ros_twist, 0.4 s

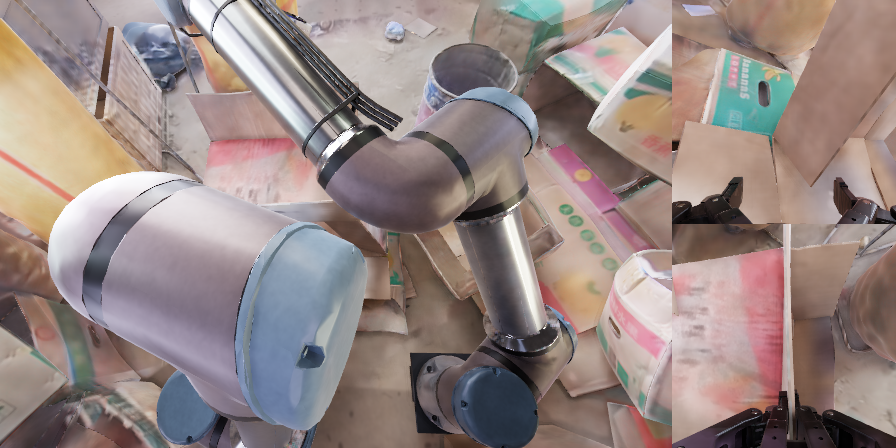R 625 153 478, -17 -6 -98, 98 -2 -17, 5. L 326 157 196, 47 49 -73, 87 -13 47, 88. Camera 75 0 941, 43 2 -90, 2 -100 -2

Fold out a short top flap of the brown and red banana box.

right_twist: {linear: {x: 0.000, y: 0.000, z: 0.000}, angular: {x: 0.00, y: 0.00, z: 0.00}}
right_gripper: {position: 0.000}
left_twist: {linear: {x: 0.006, y: 0.006, z: -0.001}, angular: {x: -0.03, y: -0.02, z: 0.05}}
left_gripper: {position: 0.087}
